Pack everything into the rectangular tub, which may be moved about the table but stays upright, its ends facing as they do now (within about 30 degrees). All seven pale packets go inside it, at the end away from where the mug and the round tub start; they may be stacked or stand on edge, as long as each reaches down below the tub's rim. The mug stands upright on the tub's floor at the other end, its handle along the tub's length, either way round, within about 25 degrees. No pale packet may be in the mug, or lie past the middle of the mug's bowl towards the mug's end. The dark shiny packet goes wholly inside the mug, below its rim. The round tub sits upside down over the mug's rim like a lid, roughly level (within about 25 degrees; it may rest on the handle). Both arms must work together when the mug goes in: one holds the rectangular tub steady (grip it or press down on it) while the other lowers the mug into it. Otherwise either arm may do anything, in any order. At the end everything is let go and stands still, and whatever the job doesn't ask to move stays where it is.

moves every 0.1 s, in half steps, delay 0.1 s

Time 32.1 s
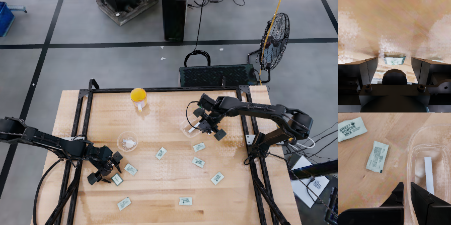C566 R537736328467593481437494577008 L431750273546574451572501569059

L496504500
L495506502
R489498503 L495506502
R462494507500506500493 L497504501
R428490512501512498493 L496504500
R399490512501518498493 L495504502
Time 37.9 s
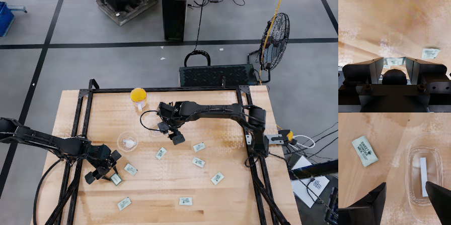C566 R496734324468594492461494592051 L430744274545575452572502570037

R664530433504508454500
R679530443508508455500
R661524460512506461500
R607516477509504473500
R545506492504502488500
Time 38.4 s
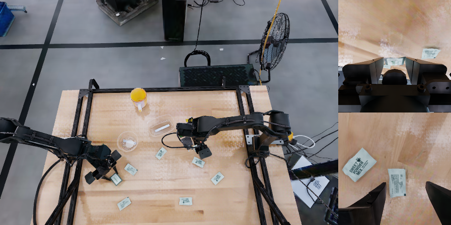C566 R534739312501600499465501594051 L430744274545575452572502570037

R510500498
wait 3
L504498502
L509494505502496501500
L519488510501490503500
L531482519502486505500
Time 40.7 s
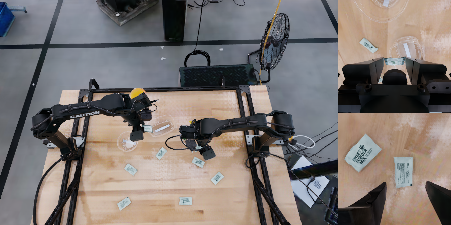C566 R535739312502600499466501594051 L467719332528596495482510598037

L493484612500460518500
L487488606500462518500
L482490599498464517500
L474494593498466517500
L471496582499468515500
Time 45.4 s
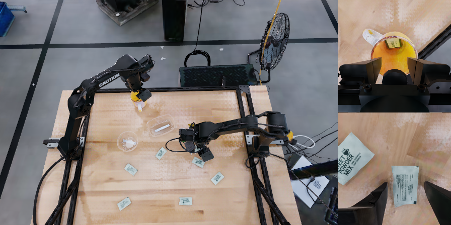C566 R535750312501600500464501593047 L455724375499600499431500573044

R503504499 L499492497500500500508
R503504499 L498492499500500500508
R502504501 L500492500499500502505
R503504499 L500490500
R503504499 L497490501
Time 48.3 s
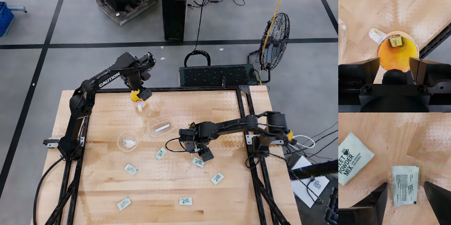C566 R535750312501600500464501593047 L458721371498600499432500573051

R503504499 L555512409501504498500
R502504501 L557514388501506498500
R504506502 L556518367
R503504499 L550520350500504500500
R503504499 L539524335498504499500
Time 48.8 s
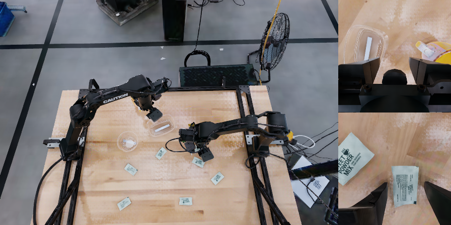C566 R535750312501600500464501593047 L471724341499600500435499576051

R503504499 L524524325498506499500
R503504499 L506528316498506499500
R503504499 L487530315500506500500
R502504501 L467530318499506502500
R503506499 L449530326497506501500
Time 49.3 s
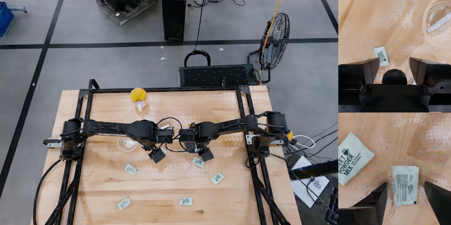C566 R535750312501600500464501593047 L471731296498600500439499580051

R503504499 L434532339498506499500
R503504499 L421532354500506500500
R503504499 L414530371500506500500
R503504499 L408528391
R503504499 L408526409498504499500
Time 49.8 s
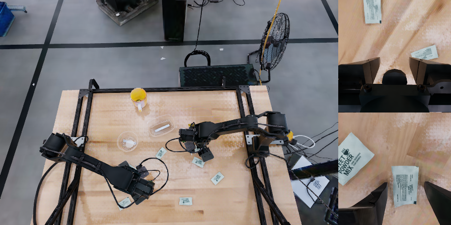C566 R535750312501600500464501593047 L451738260499600501444499583051

R503506499 L414524428497504501500
R502504501 L425520445499504502500
R504504502 L438514458
R503504499 L453512473
R503504499 L473506486
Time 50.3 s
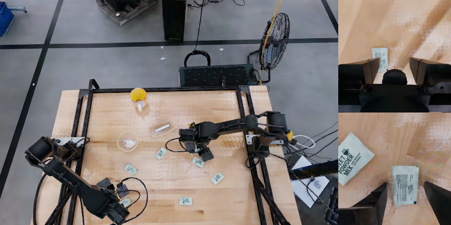C566 R535750312501600500464501593047 L433743247498600501446499584051

R503504499 L489504494
R503506499
R503504499
R503504499
R503504499
R502504501
R502504501
R503504499
R503504499
R503504499
R503504499
R503504499
R502504501
R503504499
R503504499
R503504499 L513502498
R502504501 L523504494
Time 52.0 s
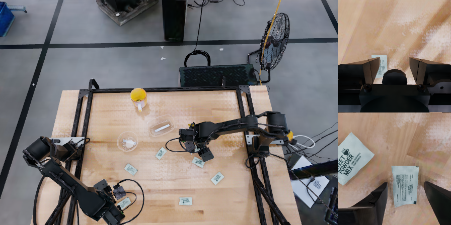C566 R535750312501600500464501593047 L433743247499600501445499584051

R503504499 L528506494
R503504499 L528506494
R503504499 L528506494
R502504501 L529506493
R503504499 L528508494
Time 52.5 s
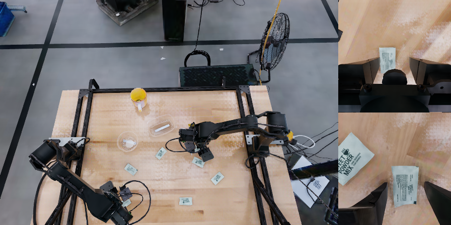C566 R535750312501600500464501593047 L440745245499600500445499584051

R504504500 L525506495
R503504499 L513512498
R503504499 L504516497
L500514500
L500512500
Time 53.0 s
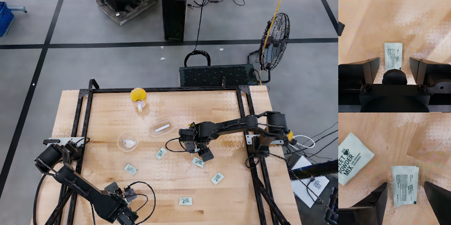C566 R535750312501600500464501593047 L443748245498600501445499584051

R503504499 L500514500
R502502501 L500516500
R504502502 L500514500
R503504499500498500495 L500506500
R503504499500498500495
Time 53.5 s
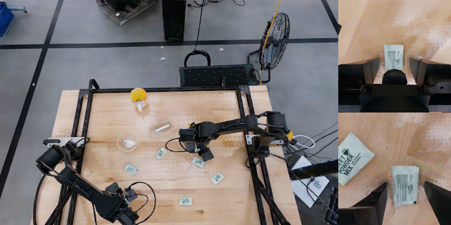C566 R535750312501600500464500593046 L443750244499600500445499584051

R503502499500500500492
R503504499499500497492
R503504499499500497492
R503502499501500498492
R503502499500500500492
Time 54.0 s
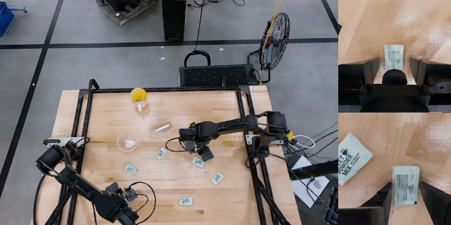C566 R534750312501600500463500593033 L443750244499600500445499584051

R503504499498500499493
R503502499499500497495
R503502499501500498495
R503504499501500498495
R503498499500500500506
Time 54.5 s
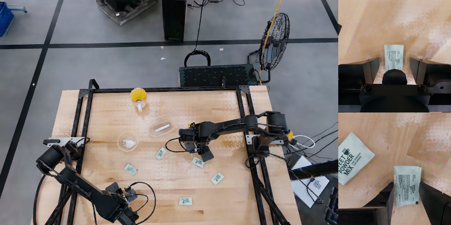C566 R535750312501600500463500593031 L443750244499600500445499584051

R503492499
R503490499
R500492500
R499492502
R500490500
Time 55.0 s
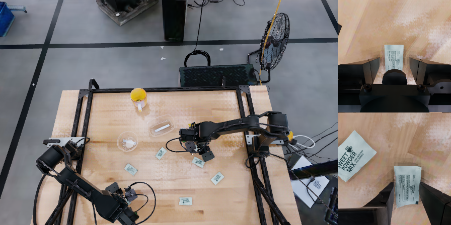C566 R535749312501600500463501593031 L443750244499600500445499584051

R500490500
R500490500
R500492500
R498490499
R498490499
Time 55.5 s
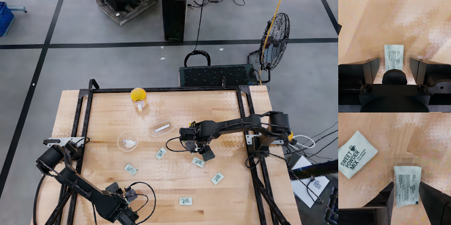C566 R535746312501600500463501593031 L443750244499600500445499584051

R499490502
R500490500
R498490499
R500494500
hold
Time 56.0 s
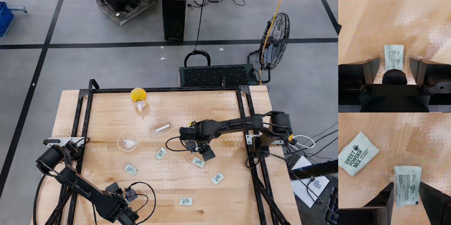C566 R535744312501600500463501593031 L443750244499600500445499584051

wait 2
R496498503500504500500
R486494506500510500500
R471488512498522499500
R458482516498534499500
R445478523500544500500
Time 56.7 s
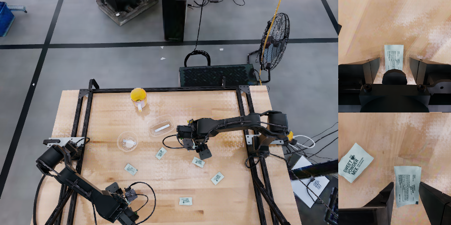C566 R530742314501600499476501597031 L443750244499600500445499584051

R435476529500550500500
R432476534500556500500
R429476540500562500500
R429478544500566500500
R433480546499568502500
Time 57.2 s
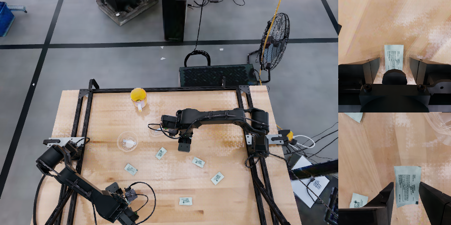C566 R515737321501600499520501598031 L443750244499600500445499584051

R437484551499568502500
R442486551500566500500
R449490550498564499500
R458492546498560499500
R465496540500554500500
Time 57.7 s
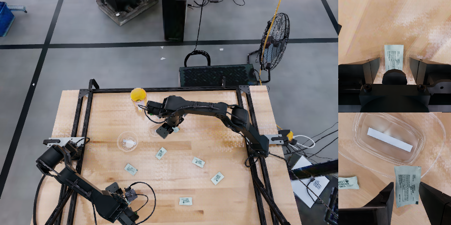C566 R499734335501600499573500568031 L443750244499600500445499584051

R472500535500546500500
R478500529499538502500
R487500525500530500500
R493502514500518500500
R497500505500506500500
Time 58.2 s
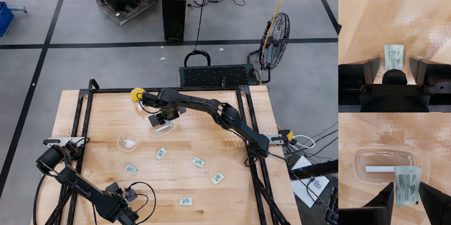C566 R494734342501600499591500542031 L443750244499600500445499584051

hold
hold
hold
hold
R500514500 L500504500
R501526498 L500504500
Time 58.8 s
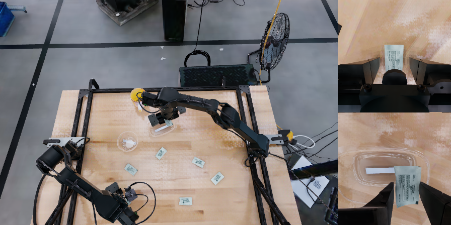C566 R494734342501600499591499542031 L443750244499600500445499584051

R501532498 L500504500
R500522500 L497506501
R500522500 L498506499
R500524500 L500506500
R501524498 L499506502
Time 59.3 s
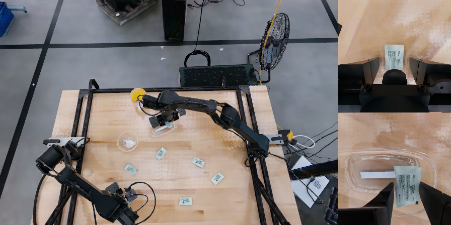C566 R495741341501600499591499542031 L443750244499600500445500584051

R501524498 L499506502
R500516500 L497508501
R500506500500500500514 L497508501
R500502500500500500508 L497506501
L498506504
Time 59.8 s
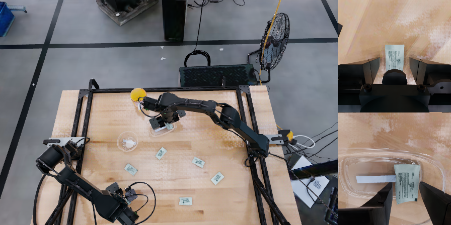C566 R495744341501600499590499543041 L443750244500600500445500584051

L499506502
L497506501
L497506501
L497506501
R500492500 L497506501
R500486500 L499506502
R500482500 L499506502
R500484500 L497506501
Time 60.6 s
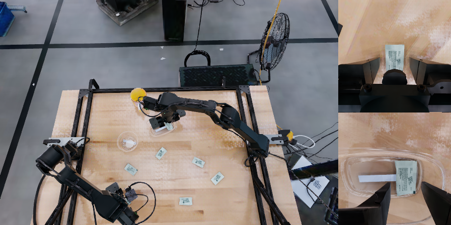C566 R495742341501600499590499543039 L443750244500600500445500584051

R500486500 L499506502
R500488500 L497506501
R500488500 L497506501
R500488500 L497506501
R500490500 L498506504
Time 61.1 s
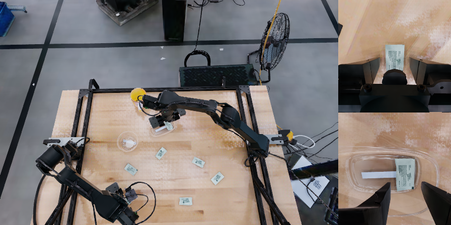C566 R495739341501600499590499543039 L443750244500600500445500584051

R500492500 L498506504
R500490500 L497506501
R500490500 L496508503
R500488500 L497506501
R500492500 L499506502
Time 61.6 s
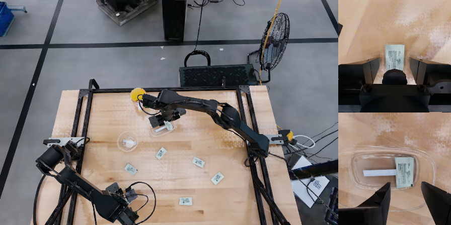C566 R495737341501600499590499543039 L443750244500600500445500584051

R500492500500500500513 L497506501
R499490502500500500513 L497506501
R499490502500500500508 L497506501
R500494500 L498506504
L498506504
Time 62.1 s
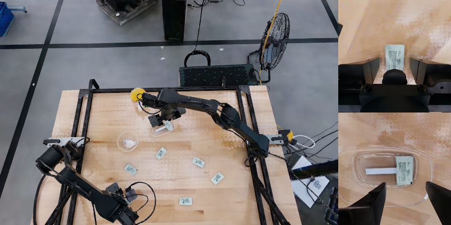C566 R494735341501600499590499543051 L443750244500600500445500584051

L497506501
L497506501
L497506501
L499506502
L498506504
L497506501
L497506501
L497506501
L498506504
L498506504
L497506501
L497506501
R501500494500498500500 L497506501
R503498477500490500500 L498506504
R504496454500478500500 L498506504
R507494431500466500500 L497506501
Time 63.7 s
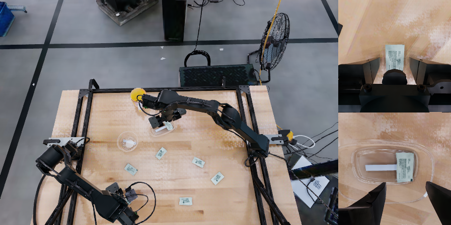C566 R495735337502600499588499548051 L443750244500600500445500584051

R514496413500456500500 L497506501
R523496397500448500500 L497506501
R535498385500442500500 L497506501
R547500380500438500500 L497506501
R562502377500432500500 L496506503
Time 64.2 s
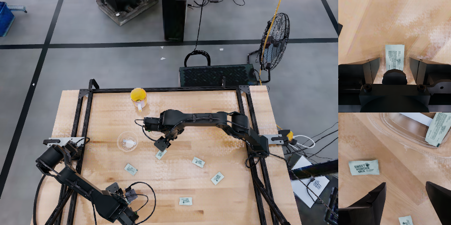C566 R502734311502600499557500582051 L443750244500600500445500584051

R576506382501428498500 L498506504
R588510388501426498500 L499506502
R597514397500428500500 L497506501
R605518413500428500500 L497506501
R608522428500430500500 L498506504
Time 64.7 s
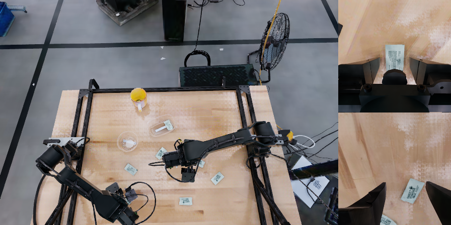C566 R524736284502600500497500600051 L443750244500600500445500584051

R605524442500434500500 L498506504
R600524456500438500500 L497506501
R591524469500444500500 L496508503
R581524479500452500500 L497506501
R566520487500462500500 L499506502
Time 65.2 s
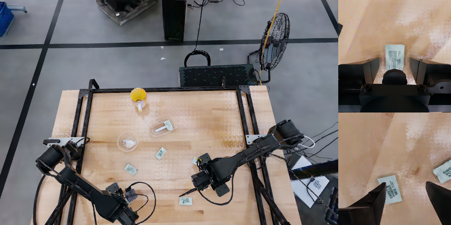C566 R548741274502600500448501585051 L443750244500600500445500584051

R548514491500472500500 L497506501
R527508496500484500500 L497506501
R512504499 L497506501
L498506504
L498506504
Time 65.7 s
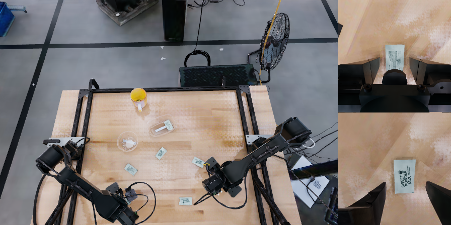C566 R554743273502600501437501578051 L443750244500600500445500584051

L496508503
L497506501
L496508503
L497506501
L497506501
L497506501
L498506504
L498506504
L497506501
L497506501
L497506501
R499512502500500500496 L498506504
R501522503 L498506504
R502526501 L497506501
R502520501 L497506501
R502520501 L497504501
